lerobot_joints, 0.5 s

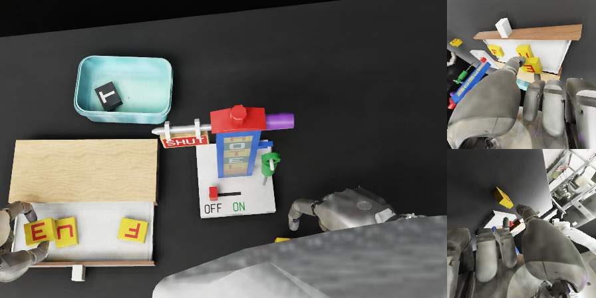R joints 93 -46 -55 113 -84 -44 -25, 278 -84 70, -8 50 -86, -100 -1 9, 30, tips -46 -77 197, -44 -114 198, -24 -79 96, -4 -83 91, 16 -88 80. L joints 99 -69 -58 98 -70 -36 -9, 359 332 61, 11 -34 -93, 92 39 -3, 35, tips -46 73 197, -46 118 198, -25 76 99, -5 79 94, 14 82 84. Camera 191 54 871, 31 -5 -95, -17 -99 0
{"right_j1.pos": 93.2, "right_j2.pos": -46.2, "right_j3.pos": -55.3, "right_j4.pos": 113.1, "right_j5.pos": -83.6, "right_j6.pos": -43.5, "right_j7.pos": -25.1, "right_grip.pos": 31, "right_thumb_x.pos": -46.0, "right_thumb_y.pos": -76.7, "right_thumb_z.pos": 197.1, "right_index_x.pos": -44.1, "right_index_y.pos": -114.5, "right_index_z.pos": 197.8, "right_middle_x.pos": -23.9, "right_middle_y.pos": -78.6, "right_middle_z.pos": 96.0, "right_ring_x.pos": -4.3, "right_ring_y.pos": -82.7, "right_ring_z.pos": 90.7, "right_little_x.pos": 16.4, "right_little_y.pos": -88.2, "right_little_z.pos": 79.6, "left_j1.pos": 99.1, "left_j2.pos": -68.7, "left_j3.pos": -58.5, "left_j4.pos": 98.1, "left_j5.pos": -70.4, "left_j6.pos": -36.2, "left_j7.pos": -8.8, "left_grip.pos": 37, "left_thumb_x.pos": -45.5, "left_thumb_y.pos": 72.9, "left_thumb_z.pos": 197.5, "left_index_x.pos": -45.6, "left_index_y.pos": 118.4, "left_index_z.pos": 198.2, "left_middle_x.pos": -24.8, "left_middle_y.pos": 76.2, "left_middle_z.pos": 99.3, "left_ring_x.pos": -4.7, "left_ring_y.pos": 78.6, "left_ring_z.pos": 94.0, "left_little_x.pos": 14.1, "left_little_y.pos": 82.2, "left_little_z.pos": 84.5}

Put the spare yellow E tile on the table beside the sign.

{"right_j1.pos": 93.2, "right_j2.pos": -46.2, "right_j3.pos": -55.3, "right_j4.pos": 113.1, "right_j5.pos": -83.6, "right_j6.pos": -43.5, "right_j7.pos": -25.1, "right_grip.pos": 34, "right_thumb_x.pos": -46.0, "right_thumb_y.pos": -76.9, "right_thumb_z.pos": 197.1, "right_index_x.pos": -43.9, "right_index_y.pos": -113.9, "right_index_z.pos": 197.6, "right_middle_x.pos": -23.9, "right_middle_y.pos": -78.6, "right_middle_z.pos": 96.0, "right_ring_x.pos": -4.3, "right_ring_y.pos": -82.7, "right_ring_z.pos": 90.7, "right_little_x.pos": 16.3, "right_little_y.pos": -88.2, "right_little_z.pos": 79.6, "left_j1.pos": 76.5, "left_j2.pos": -65.1, "left_j3.pos": -36.1, "left_j4.pos": 104.0, "left_j5.pos": -88.3, "left_j6.pos": -38.3, "left_j7.pos": -11.7, "left_grip.pos": 31, "left_thumb_x.pos": -45.5, "left_thumb_y.pos": 72.9, "left_thumb_z.pos": 197.5, "left_index_x.pos": -45.6, "left_index_y.pos": 118.4, "left_index_z.pos": 198.2, "left_middle_x.pos": -24.8, "left_middle_y.pos": 76.2, "left_middle_z.pos": 99.3, "left_ring_x.pos": -4.7, "left_ring_y.pos": 78.6, "left_ring_z.pos": 94.0, "left_little_x.pos": 14.1, "left_little_y.pos": 82.2, "left_little_z.pos": 84.5}
